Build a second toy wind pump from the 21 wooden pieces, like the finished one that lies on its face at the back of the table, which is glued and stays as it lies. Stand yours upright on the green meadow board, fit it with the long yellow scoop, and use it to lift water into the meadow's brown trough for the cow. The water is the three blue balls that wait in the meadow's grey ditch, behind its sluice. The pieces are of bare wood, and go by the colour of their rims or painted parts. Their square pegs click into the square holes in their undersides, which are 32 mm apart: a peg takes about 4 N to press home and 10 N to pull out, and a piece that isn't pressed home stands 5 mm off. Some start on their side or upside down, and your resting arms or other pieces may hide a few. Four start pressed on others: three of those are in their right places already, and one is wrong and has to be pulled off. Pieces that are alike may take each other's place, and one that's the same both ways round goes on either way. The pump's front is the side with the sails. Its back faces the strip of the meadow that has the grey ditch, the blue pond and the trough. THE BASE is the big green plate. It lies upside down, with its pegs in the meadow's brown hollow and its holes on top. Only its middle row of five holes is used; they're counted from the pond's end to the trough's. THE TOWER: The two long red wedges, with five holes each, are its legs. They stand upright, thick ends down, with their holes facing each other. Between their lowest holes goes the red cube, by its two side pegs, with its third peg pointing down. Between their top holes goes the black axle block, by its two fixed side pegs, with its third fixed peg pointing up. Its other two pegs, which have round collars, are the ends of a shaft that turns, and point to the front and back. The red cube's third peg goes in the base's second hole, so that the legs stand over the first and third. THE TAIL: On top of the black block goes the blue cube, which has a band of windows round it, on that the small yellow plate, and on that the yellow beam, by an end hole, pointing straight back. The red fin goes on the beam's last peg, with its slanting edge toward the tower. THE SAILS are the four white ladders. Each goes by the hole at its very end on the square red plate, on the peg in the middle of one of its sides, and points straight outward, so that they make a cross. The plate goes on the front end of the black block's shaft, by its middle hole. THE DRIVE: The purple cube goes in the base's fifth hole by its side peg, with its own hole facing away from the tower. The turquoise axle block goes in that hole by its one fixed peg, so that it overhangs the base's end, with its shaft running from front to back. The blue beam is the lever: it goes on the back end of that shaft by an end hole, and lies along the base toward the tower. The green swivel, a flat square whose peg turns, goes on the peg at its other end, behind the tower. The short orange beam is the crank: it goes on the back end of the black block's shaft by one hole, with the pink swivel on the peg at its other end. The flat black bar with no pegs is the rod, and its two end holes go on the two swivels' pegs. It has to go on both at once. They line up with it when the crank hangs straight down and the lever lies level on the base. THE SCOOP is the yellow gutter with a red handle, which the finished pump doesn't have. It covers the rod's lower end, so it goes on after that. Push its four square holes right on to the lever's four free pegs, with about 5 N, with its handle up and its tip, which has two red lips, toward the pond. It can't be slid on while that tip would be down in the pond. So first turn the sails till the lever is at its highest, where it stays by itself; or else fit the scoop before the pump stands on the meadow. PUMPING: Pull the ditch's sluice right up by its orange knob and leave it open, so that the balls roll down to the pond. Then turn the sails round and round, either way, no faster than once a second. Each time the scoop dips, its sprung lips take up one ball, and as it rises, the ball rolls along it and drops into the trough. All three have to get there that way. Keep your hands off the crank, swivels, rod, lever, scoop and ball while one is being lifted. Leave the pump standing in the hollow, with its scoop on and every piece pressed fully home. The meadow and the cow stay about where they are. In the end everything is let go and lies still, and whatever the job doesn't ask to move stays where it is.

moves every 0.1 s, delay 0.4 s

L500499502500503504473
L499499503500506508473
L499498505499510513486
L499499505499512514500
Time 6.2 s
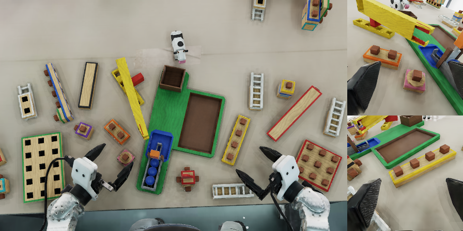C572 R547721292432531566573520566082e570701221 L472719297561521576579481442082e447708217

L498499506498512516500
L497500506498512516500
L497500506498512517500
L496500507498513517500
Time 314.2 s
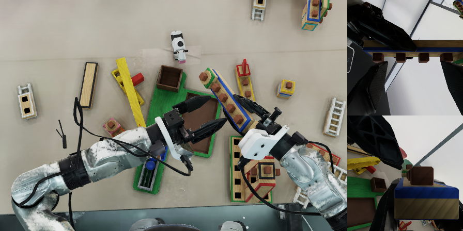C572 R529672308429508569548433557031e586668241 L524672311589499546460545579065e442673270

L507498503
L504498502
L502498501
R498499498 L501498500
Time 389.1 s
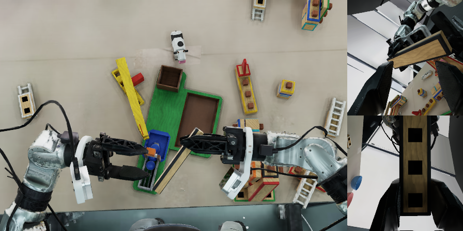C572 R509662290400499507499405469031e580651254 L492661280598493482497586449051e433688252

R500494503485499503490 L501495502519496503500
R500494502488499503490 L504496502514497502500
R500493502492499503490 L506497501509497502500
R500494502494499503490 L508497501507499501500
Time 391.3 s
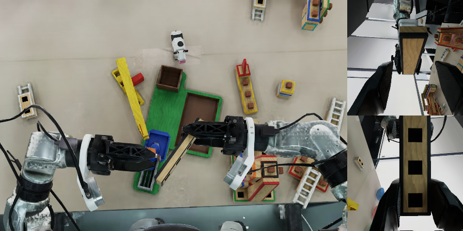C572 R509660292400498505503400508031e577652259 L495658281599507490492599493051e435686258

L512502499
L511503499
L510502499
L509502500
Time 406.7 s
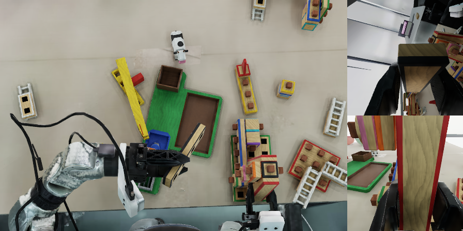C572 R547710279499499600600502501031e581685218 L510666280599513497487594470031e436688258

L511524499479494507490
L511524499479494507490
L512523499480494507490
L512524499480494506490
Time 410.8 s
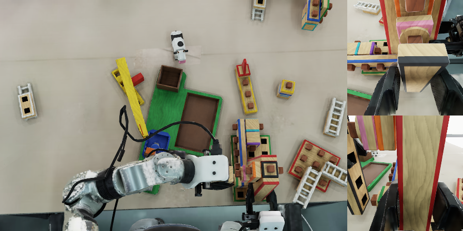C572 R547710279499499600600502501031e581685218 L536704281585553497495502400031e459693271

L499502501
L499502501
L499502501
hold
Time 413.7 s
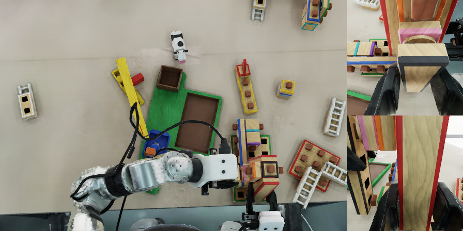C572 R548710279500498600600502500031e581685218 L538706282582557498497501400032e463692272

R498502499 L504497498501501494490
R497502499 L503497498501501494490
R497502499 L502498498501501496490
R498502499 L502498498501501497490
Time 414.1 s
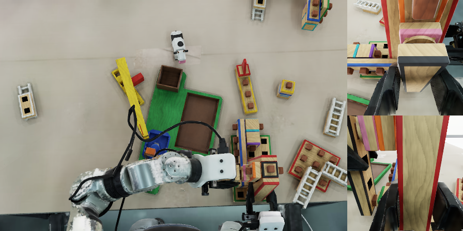C572 R548710279500498600600502500031e581685218 L539706282585553498497500400032e462693271

R498502499 L502498498
R498502499 L502498498
R498502499 L502498498
R498502499 L502498498
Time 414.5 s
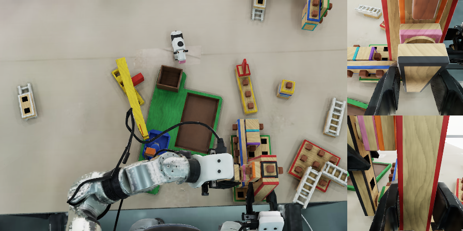C572 R547710279500498600600501500031e581685218 L539706282587548498497500400032e461695270

R498502499 L502498498
R498502499 L502498498
R496502499499498500490 L504498498
R494502498 L505497498501501499490
R493501498499497500490 L507497497
R492501498499496500490 L507496497
R493501498499496500490 L506496497
R493501498499497500490 L505496497
R493501498499497500490 L505496497
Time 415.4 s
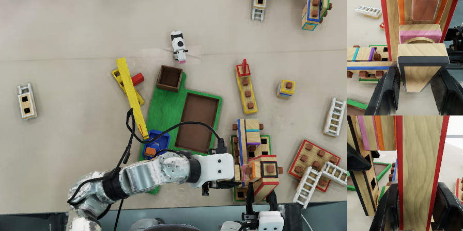C572 R547710279500498600600501500031e581685218 L539706282587549497497500400032e461695270

R493501498499497500490 L505496498
R492501498500497500490 L505496498
R492501498500496500490 L505496498
R492501498500496500490 L505496497501502498490
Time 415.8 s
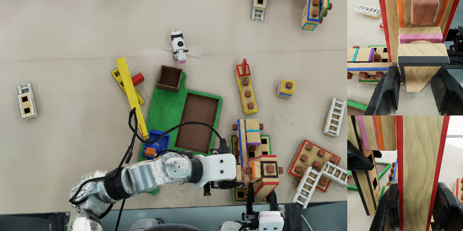C572 R548710279500499600600501500031e581685218 L540706282587549498497500400032e462695270

R492501498499496500490 L504496497501502498490
R492501499499496500490 L504496497
R492501499499496500490 L504496497
R492501498499496500490 L505496497
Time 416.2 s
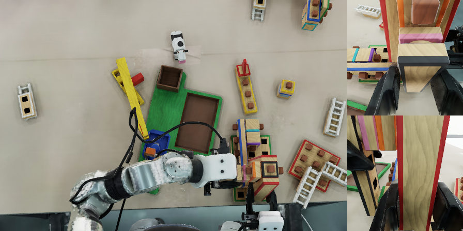C572 R548710279500499600600501500031e581685218 L540706282587549498497500400032e462695270

R492501498500496500490 L505496497
R495501499499497500490 L502497498
R499501499499499499490 L500498499500501499490
R501501499499500499490 L498499500500500500490
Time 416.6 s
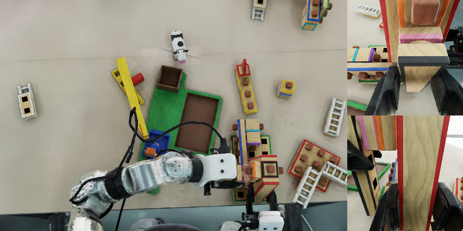C572 R548710279500499600600501500031e581685218 L540706282587549497497500400032e462695270

hold
hold
hold
hold
hold
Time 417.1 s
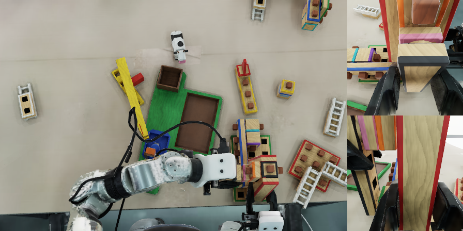C572 R548710279500499600600500500031e581685218 L540706282587549497496500400032e462694270

hold
hold
hold
L501499500500500499521
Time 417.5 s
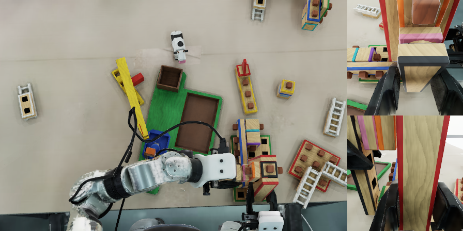C572 R548710279500499600600500500031e581685218 L540706282587550497496500400032e462694270

L501499500500500499521
L500499500500500500516
L499502499
L499502499
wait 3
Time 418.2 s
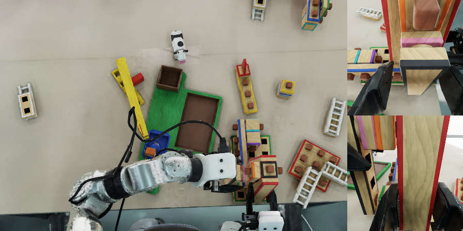C572 R548710279500499600600500500031e581685218 L540705282587549498497501400051e462694270

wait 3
L490494500
L481489500
L475484499
L474483498
L483489498
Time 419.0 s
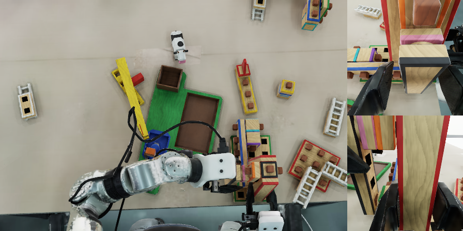C572 R548710279500499600600500500031e581685218 L540705282587549497497500400051e462694270

L493495499
hold
hold
hold
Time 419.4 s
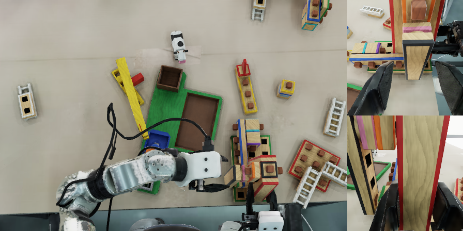C572 R548710279500499600600500500031e581685218 L531700282587549498497501400051e456692270

L497501486501500495460
L494501471502501490460
L492512475504502487470
L492523488506502485489
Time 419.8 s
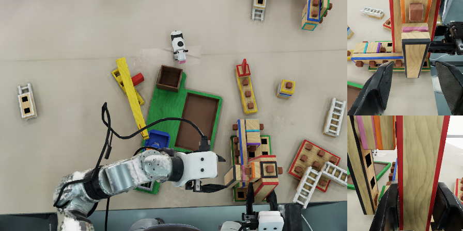C572 R548710279500499600600500500031e581685218 L530699281587549497497501400051e454692269

L495525499507502488500
L498523505507503491500
L499522510506502494500
L498525512504501496500
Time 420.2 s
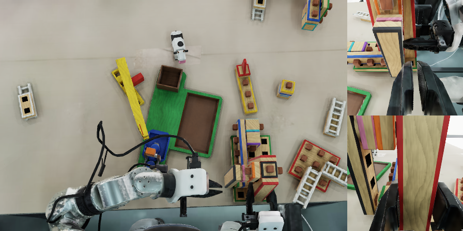C572 R548710279500499600600500500031e581685218 L528701273591541495495499400007e450698262

L498521509503501497500
L499515505
L501512503
L503511503501501499500
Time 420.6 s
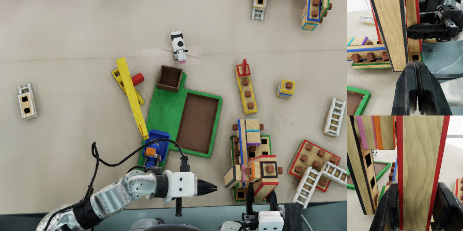C572 R548710279500499600600500500031e581685218 L527712276596529497495506400002e445702252

L503511502
L503510502
L503510501500501499500
L503510501
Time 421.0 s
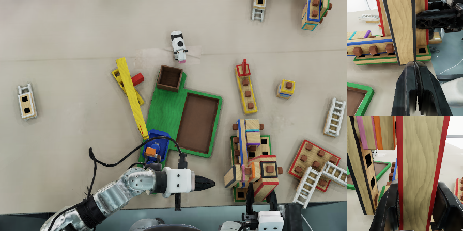C572 R548710279500499600600500500031e581685218 L527716278597526497495508400002e446704251

L503509502
L501507500
L501504498
L500501498
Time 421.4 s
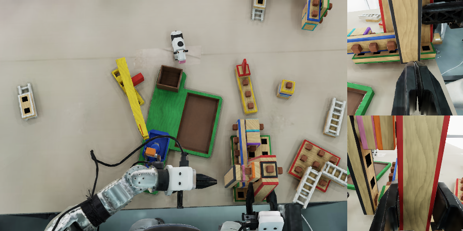C572 R548710279500499600600500500031e581685218 L528719280597524497495508400002e448705251

L500501497
L500501498
L500501498
L501501498
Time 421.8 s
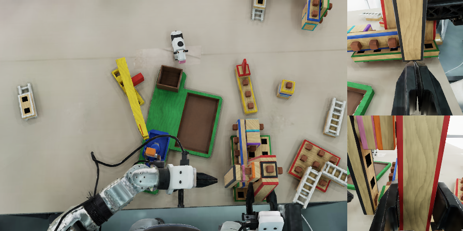C572 R548710279500499600600500500031e581685218 L528721281597524497495508400002e449706251

hold
hold
hold
hold
L503500500501499500500
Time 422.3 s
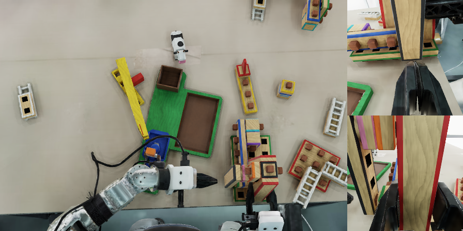C572 R548710279500499600600500500031e581685218 L528721280597525496494508400002e449706251

L506500500
L506500500
L506502501501499500500
L506502502
L505502502
R501503499498500500490 L504502501
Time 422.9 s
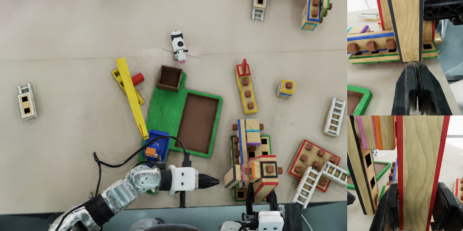C572 R548710279500499600600500500031e581685218 L530721280597524497494509401002e450706251

R501505498 L504503501
R499504498 L505501501
R498503498 L506500500500500500500
R496502498499499501490 L506500499
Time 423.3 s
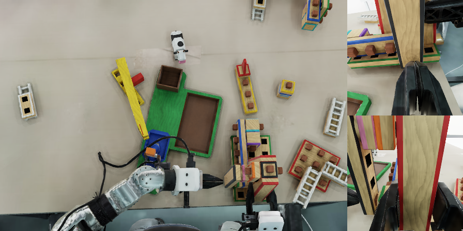C572 R547710279499499600600500501031e581685218 L532721280597524497494511401002e451706252

R495502498 L507498498
R494501498499498502490 L507498498500501499500
R493501498499497502490 L507497497
R493501498499497502490 L506497497
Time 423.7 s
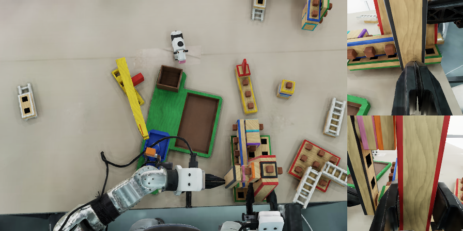C572 R547710278499500600600500501031e581684218 L533721280597524497494511401002e452707252

R493501498499497501490 L505497498
R493501498499497501490 L505497498
R493501498499497501490 L505497498
R493501498499497501490 L505497498
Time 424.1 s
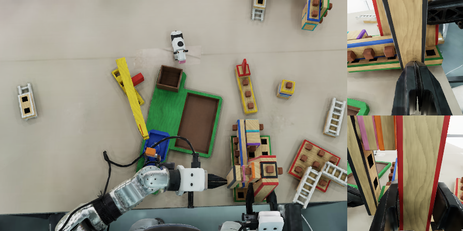C572 R547710278500500600600500500031e581684218 L534721280597525497494511401002e453707253

R493501498500497501490 L505497498
R493501498500497501490 L505497498
R493501498500497501490 L505497498
R493501498499497501490 L505497498
R493501498499497501490 L505497498
R497501500500499501490 L499498498
R501501501500500500490 L493499499
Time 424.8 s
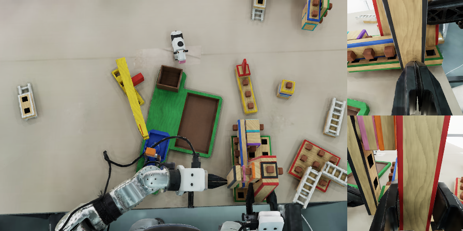C572 R548710278500500600600500500031e581684218 L534721280597525497494511401002e453707253

L489499500499500499500
L488500501499499500505
L490500501499499500505
L494499500
L494499500
L493500501
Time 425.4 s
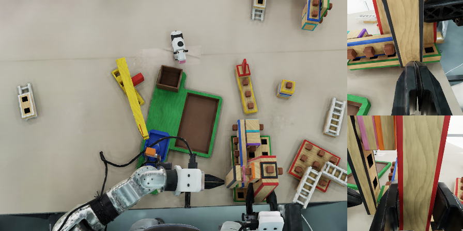C572 R547710278500500600600500500031e581684218 L532721280597525497494512401002e451706252

L492500501
L492500501
L494501501
L497501501
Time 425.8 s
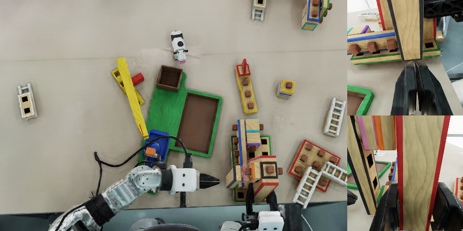C572 R547710278500500600600500500031e581684218 L529721280597526497494513401002e449706251

hold
L499501501
hold
hold
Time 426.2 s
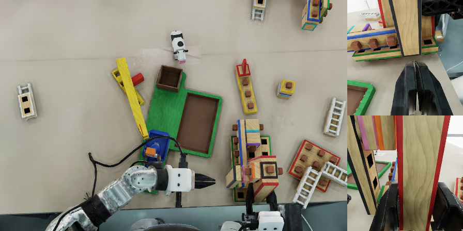C572 R547710278500500600600500500031e581684218 L527721280597525497493513401002e448705251

hold
hold
hold
hold
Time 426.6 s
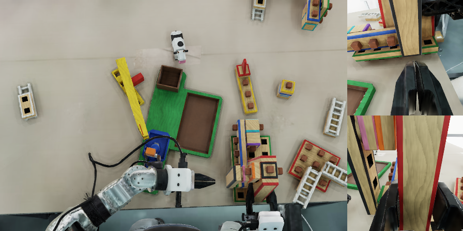C572 R547710278500500600600500500031e581684218 L527721280597525497493513401002e448705251

R500500500500500500522 L500500500499499500540
R500500500500500500522 L500500500499499500540
R501499501501501501518 L500500500500500500534
R502496503502501502500 L500499500501500500515
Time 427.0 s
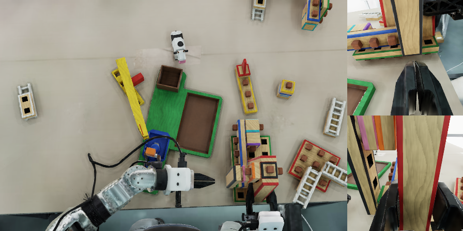C572 R547710278500500600600500500031e581684218 L527722280597525497494512401002e448705250

R501496502 L500499500501500500505
R501497501
R500498501
R500498501
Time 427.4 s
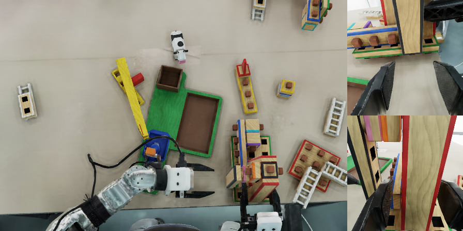C572 R547712278498502600600499502052e581684218 L527722280597525498495510401049e448705250

R500494497 L496488498499500495500
R500490492 L492477496497499490500
R500487488 L495464494495499484500
R499485487 L500457493495499481500
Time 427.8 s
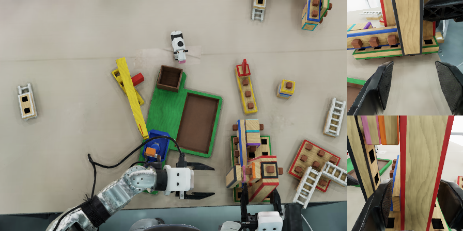C572 R547711278498502600600500502052e581684218 L527722280597525498495511401051e448705250

R499489491 L502467496496500485500
R500488490 L501467496495500485500
R502487488 L500463496494499483500
R502488489 L499468496495499485500
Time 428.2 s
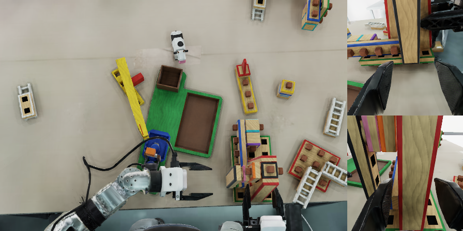C572 R548709276500502600600500500052e582682217 L525716280599516499497509400051e446705248

R504487489 L497466498495498485500
R507485486 L495462500494498484500
R506488488 L495468499494499486500
R505488490 L494472501494499487500
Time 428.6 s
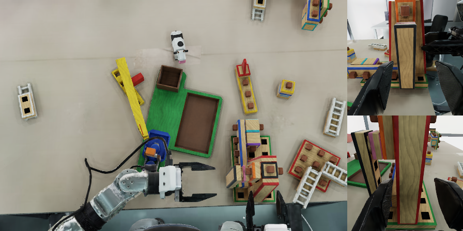C572 R549705271499502600600500501052e583676216 L526702278600494499500503400051e446706246

R505490490 L493475502493499488500
R506491489 L493476503494499489500
R505492492 L494480503494499491500
R503495494 L496487501496499494500e504504496
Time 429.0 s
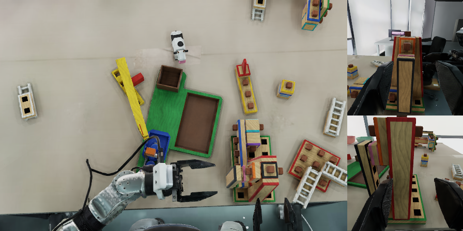C572 R552700267499502600600500501052e584670216 L524690278597477503502498400051e446707244

R502497495 L496490502496499495500e504504495
R502498495e498493493 L496492503496499496500
R503498495499498499500e497493492 L496493502496500496500
R503498496 L496493502496500496500
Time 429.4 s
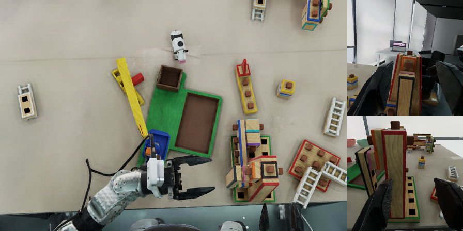C572 R554697264499501600600500501052e584666216 L522682279594466506504492400051e447707244

R504498497 L496493502497500497500
R503499497 L496493502497500497500
R502500496 L497495502497500497500
R501500497 L499497501
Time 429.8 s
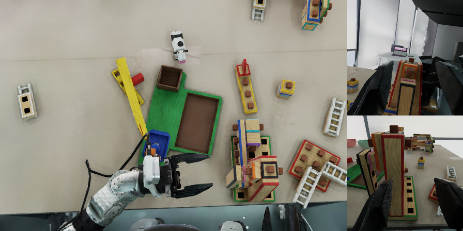C572 R555696263499501600600500501052e584664215 L521679280592462509505489401051e448708243

R500501497
R500502498
R500502497
R500502497
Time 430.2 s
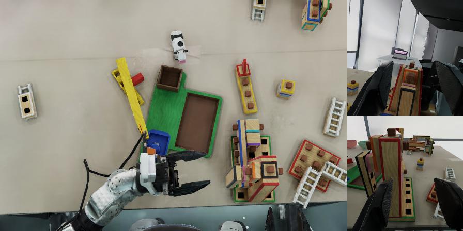C572 R556695262498500600600500502052e584663215 L519677281590459511505486401051e447708243

R500502498
hold
hold
Re499500496
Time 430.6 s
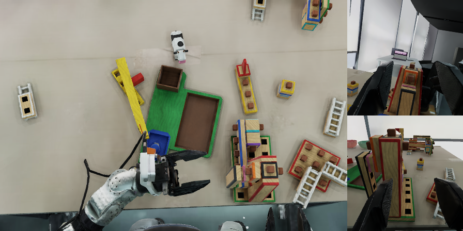C572 R556695262498501600600500502052e584662215 L519677281590458511505486401051e448708243

R499501500e495499488
R501500501e492498481
R503499502e492497483
R503499502e495497490
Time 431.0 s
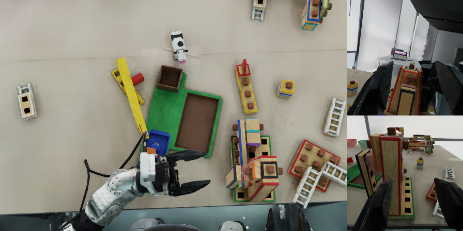C572 R556695262498501600600499502052e584662214 L519677281590458511505485401051e448708243

hold
hold
hold
hold
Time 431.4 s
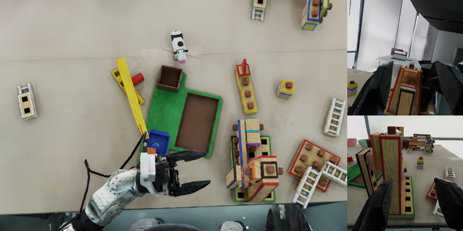C572 R556695262498501600600500502052e582662210 L519677281590458511505485401051e448708243

hold
hold
hold
hold
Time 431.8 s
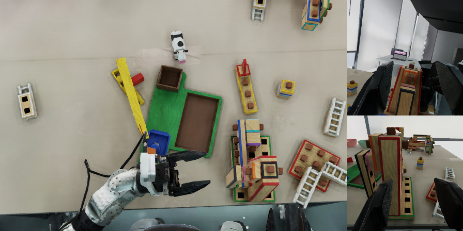C572 R556695262498501600600500502052e582662209 L519677281590458511505485401051e448708243

R502498503499500500500 L492500507495498499500
R504496506498499500500 L485500515491497497500
R505493509 L477500524487495495500
R507491511499499500500 L473500529484493494500
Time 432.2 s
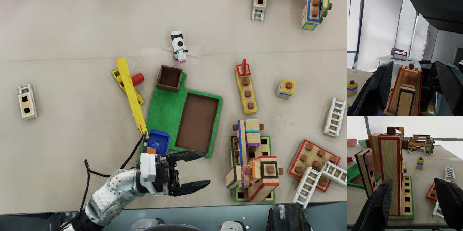C572 R556695262498501600600499502052e581662209 L519677281590458511505485401051e448708243

R508490512499499500500 L469501532481493493500
R508490513499498501500 L468500533481492493500
R505492510 L478500524487495495500
R506491511501500501500 L477501523487494495500
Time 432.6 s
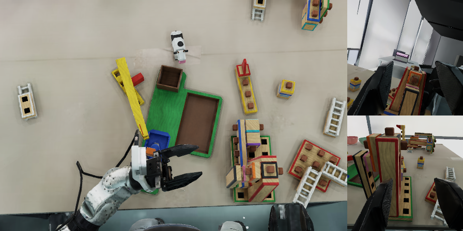C572 R557694264496504600600499505052e583659213 L514677286588456519508473404051e446708242

R509491512500499500500 L474503526484493494500
R510490516499498500500 L469506530481492493500
R512488519501498500500 L468508530481492493500
R512486522502497500500 L469512528480492493500
